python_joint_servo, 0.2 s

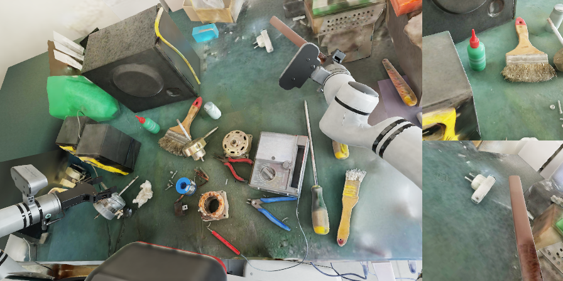R joints 57 84 -134 -69 -143 -40 189, 604 -165 92, 75 14 -65, 57 -64 52, 20. L joints 10 -88 30 112 100 115 -146, 235 419 147, 53 -21 -82, -37 -93 0, 64. Camera 145 -199 731, 32 43 -84, 15 -90 -40
right.servo_j([0.986, 1.461, -2.338, -1.208, -2.495, -0.699, 3.293])
right.gripper.move(0.020)
left.servo_j([0.183, -1.537, 0.526, 1.950, 1.747, 2.009, -2.549])
left.gripper.move(0.064)

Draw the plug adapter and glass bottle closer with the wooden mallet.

right.servo_j([0.997, 1.477, -2.361, -1.157, -2.547, -0.663, 3.265])
right.gripper.move(0.000)
